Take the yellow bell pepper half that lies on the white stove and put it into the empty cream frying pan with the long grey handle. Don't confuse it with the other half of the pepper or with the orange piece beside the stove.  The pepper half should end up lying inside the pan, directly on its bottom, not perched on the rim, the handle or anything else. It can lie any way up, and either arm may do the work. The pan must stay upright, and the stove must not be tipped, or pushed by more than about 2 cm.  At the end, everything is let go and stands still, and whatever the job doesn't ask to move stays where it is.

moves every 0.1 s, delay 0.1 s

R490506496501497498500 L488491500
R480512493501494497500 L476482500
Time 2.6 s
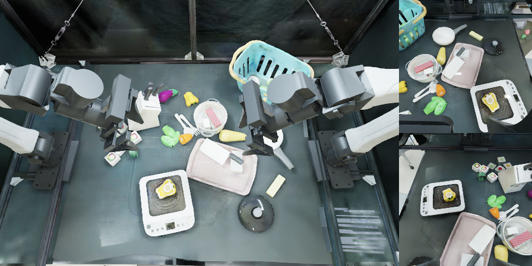C565 R526648313429570495494502600074 L461644313576565495493500400073

R478514493501494496500 L473480500
R472522490502491494500 L466480501
R469525486502489493500 L463487501500500505500
R466524484502487494500 L462495500500500508500
R464526482502486494500 L470503500500500509500
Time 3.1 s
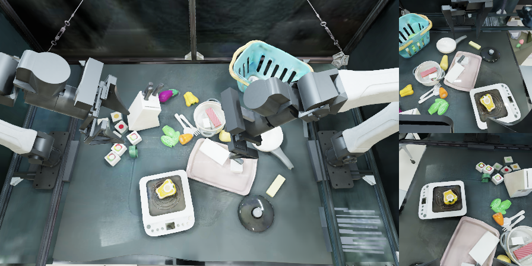C565 R516652311432573492488500599074 L454632314581559495493500400073

R465527482502485494500 L479509499500500509500
R465526482503486494500 L485514499500500509500
R465528481503485493500 L488514499500500509500
R465529481503485492500 L490513499500500508500
R468530482502485491500 L491512499500500507500
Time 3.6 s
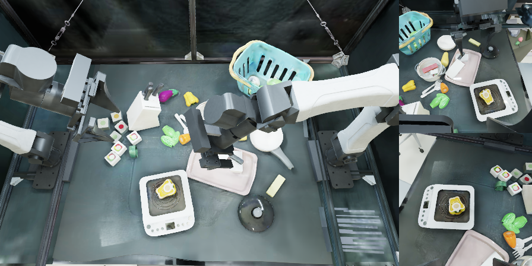C565 R501659306438577485474498597074 L449631314580560495493500400073

R473535483502485489500 L493510499500500506500
R479539483503485487500 L495507499500500504500
R484540483503486486500 L498505500500499503500
R494536486503489487500 L500503500
R501536488502490487500 L501502500
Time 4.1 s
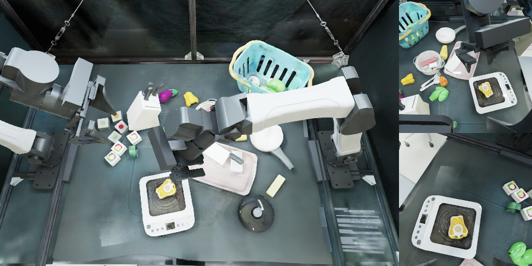C565 R484666301443579478461497592074 L447633314576565494493499400073

R504534490502491488500
R502533490502491488500 L502499501
R503534491502492488500 L502499502
R506533491502493488500 L502499502
R508532492501493489500 L501499501
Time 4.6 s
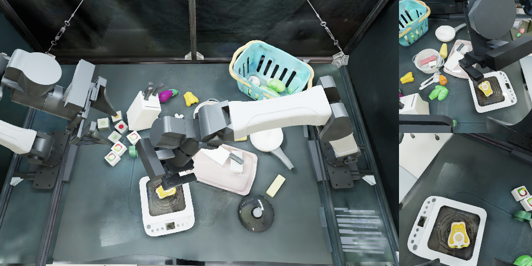C565 R479671299447582476454497589074 L447634313575565495494499400073

R509530492501494489500 L501498501
R508529493501494489500 L501498501
R507529493501494490500 L501498500
R508528493501495490500
R511527493501495490500
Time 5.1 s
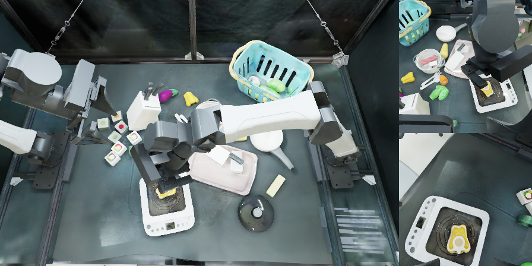C565 R477673298450583475451497587074 L447634314575565495494500400073

R512525494501496490500
R513524494501496490500
R512523495501497491500
R512523495501497491500
R512524496500497491500
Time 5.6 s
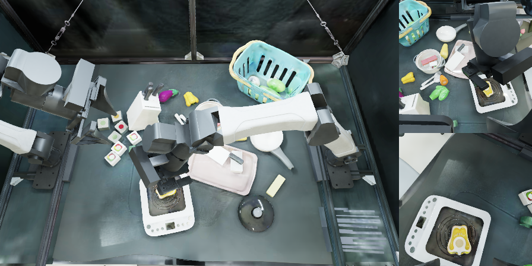C565 R477674298451583474450497586074 L447633314576565495494500400073

R511522496500498491500
R509515498500498494500
R505506499
R501498500
R499496500
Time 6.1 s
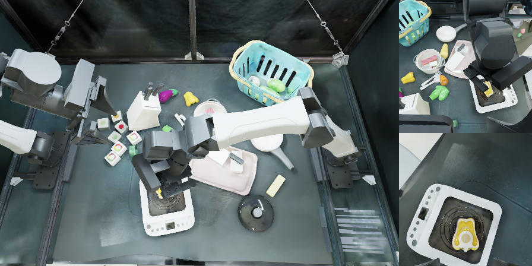C565 R480680297459587473447501585074 L447633314576565495494500400073

R499497500
R499497500
R499497500
R499497500
R499497500
R499497500
R499497500
R499497500
R492507495500501501500
R487515490
R485517490500502501500
R482523490
R483526494500504500500
R482525497500504501500
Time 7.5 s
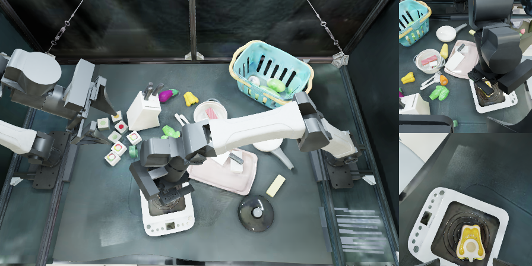C565 R479683293460587472445502584074 L447633314576565495494500400073

R483521498500505501500
R483517498501504502500
R484514498501504502500
R485514498501504502500
R486515499500504502500
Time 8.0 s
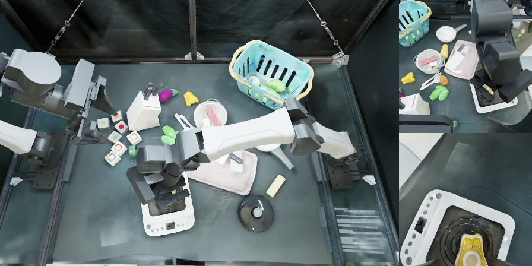C565 R476688291460587472445502584074 L447633314576565495494500400073

R486517500500504502500
R487516500501504501500
R489514501501504501495
R491512502501504501495
R493510502501504501491
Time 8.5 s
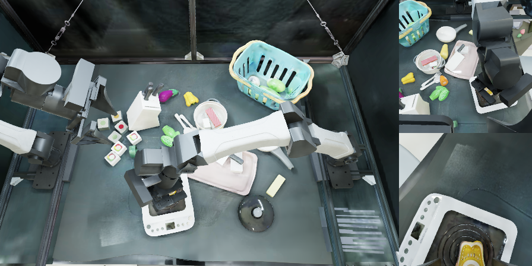C565 R474690290460587472445502584069 L447633314576565495494500400073

R493510502501504501500
R493510502501504500500
R495510502501504500505
R496509502501503500500
R498504502
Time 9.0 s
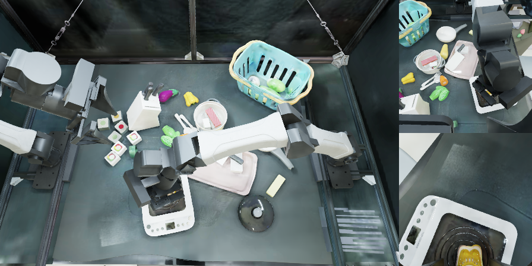C565 R473692290459587473447502585063 L447633314576565495494500400073

R499501501
R500501501500500500495
R502502501500500499495
R503502501500500498491
R503502501500500498491
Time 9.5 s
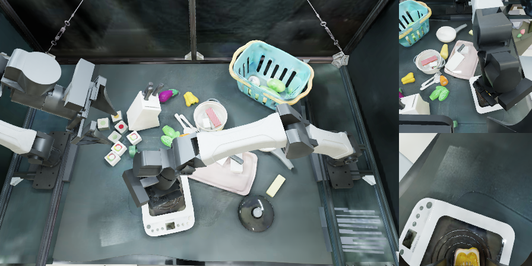C565 R471693291457586474449501586055 L447633314576565495494500400073

R503502501500500499495
R503502500500500499491
R503502501500500499491
R502501500500500499491
R502500500500500499491
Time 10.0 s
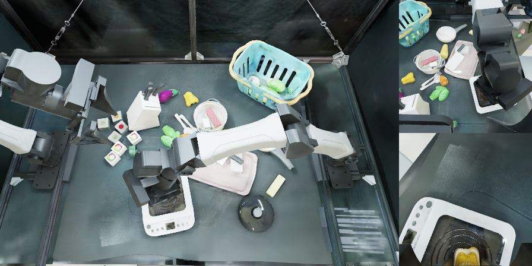C565 R472693291457587474449501586040 L447633314576565495494500400073

R502500500500500499495
R502500500500500499491
R502500500500500499495
R502500500500500499495
R502500500500500499495
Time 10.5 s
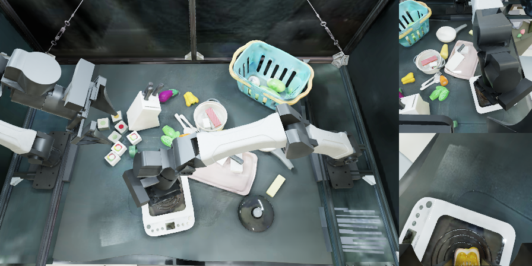C565 R472693291457587474449501586040 L447633314576565495494500400073

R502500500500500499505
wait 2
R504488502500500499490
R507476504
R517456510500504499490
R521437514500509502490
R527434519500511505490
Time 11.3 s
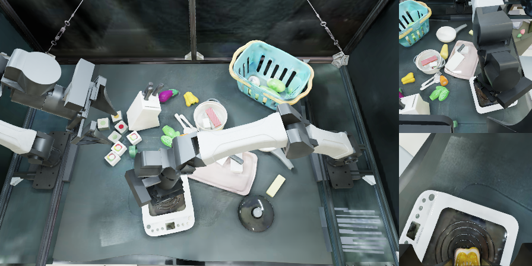C565 R476692291462589475450503586039 L447633314576565495494500400073

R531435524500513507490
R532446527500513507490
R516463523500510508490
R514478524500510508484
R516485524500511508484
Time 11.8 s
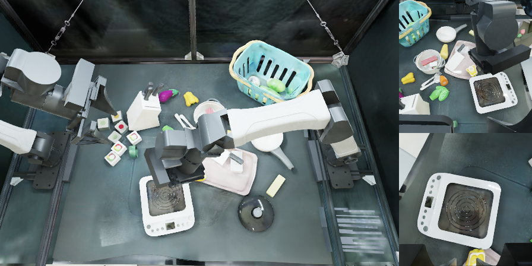C565 R491676298461590480461503592024 L447633314576565495494500400073

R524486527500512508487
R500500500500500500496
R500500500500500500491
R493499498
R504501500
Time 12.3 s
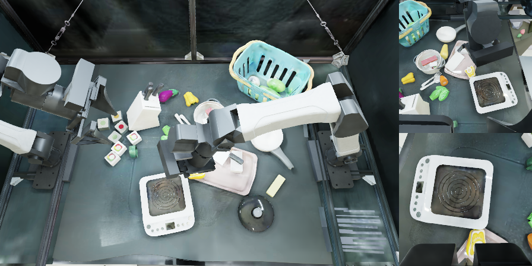C565 R498680302465592484468504595000 L447633314576565495494500400073

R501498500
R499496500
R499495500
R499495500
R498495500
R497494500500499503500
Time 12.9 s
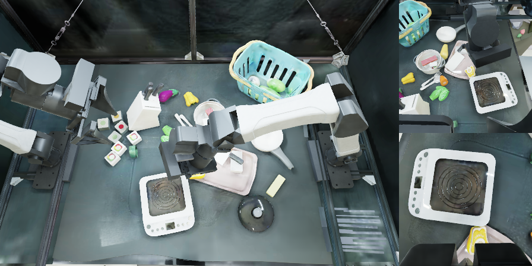C565 R500681302467593484468505595000 L447633314576565495494500400073

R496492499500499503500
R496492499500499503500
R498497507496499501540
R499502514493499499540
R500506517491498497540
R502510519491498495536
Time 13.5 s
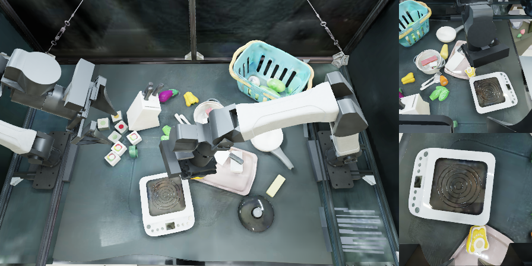C565 R500681304467593482468507594040 L447633314576565495494500400073

R503513515491496494519
R504514506493495494507
R505517500493495493500
R504520498494496492500
R503522499494497492500
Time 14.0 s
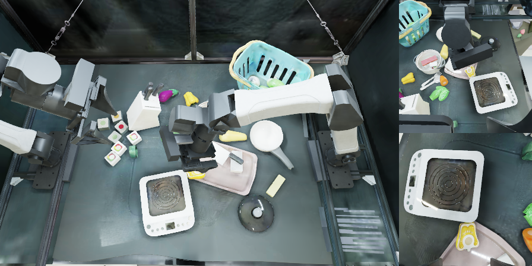C565 R499681310468591475468514594067 L447633314576565495494500400073

R502522501494497492500
R501520503494497492500
R500517503494498493500
R500513501495498495500
R501511500496498495500
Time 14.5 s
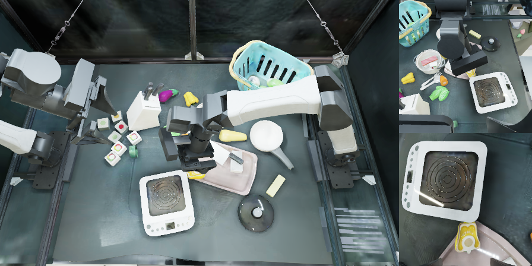C565 R500686310473592470467520592067 L447633314576565495494500400073

R501510499497498496500
R501510499497498496500
R501510500497498496500
R501509500498499496500
R502506501499499497500
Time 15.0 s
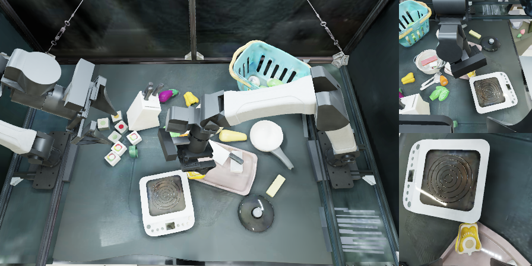C565 R500687310475591468467523591067 L447633314576565495494500400073

R501502501
hold
R499499500
hold
hold
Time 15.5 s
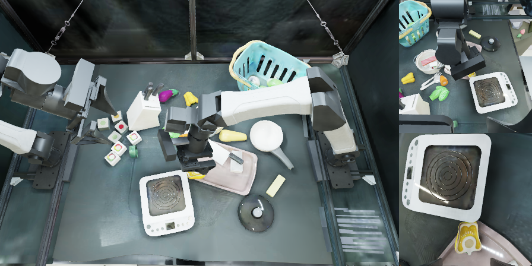C565 R500688310477591467466525591067 L447633314576565495494500400073

hold
R500510499
R500517499501501499500
R500519499
R499523497
R498523496
R496521495501501500500
R496519495
R496517496
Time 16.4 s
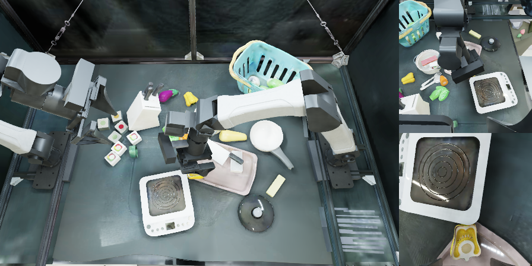C565 R500693310479592466467526591067 L447633314576565495494500400073

R497516495
R497516494
R497517493
R498516493
R499513493501502499495
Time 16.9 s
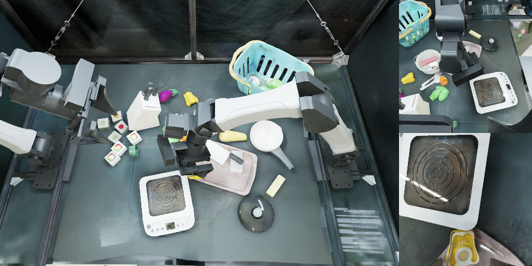C565 R499696310479592466466525591067 L447633314576565495494500400073

R499510494501502499495
R499509495
R499507496
R498505496
R499505497
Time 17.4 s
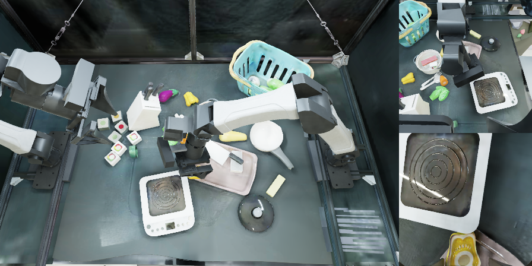C565 R499698309479592466467526591062 L447633314576565495494500400073

R500505499
R501505501501501500495
R501503502501501500495
R500501502501500500491
R500500502501500500491
